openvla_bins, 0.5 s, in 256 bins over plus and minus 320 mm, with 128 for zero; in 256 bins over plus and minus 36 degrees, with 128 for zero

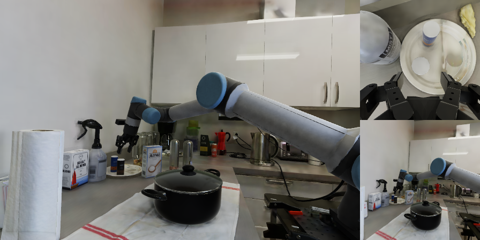R -303 169 952, -31 94 16, 50 2 87, 62. Camera 320, 4 -100 0

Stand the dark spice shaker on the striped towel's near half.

124 139 129 128 128 128 186
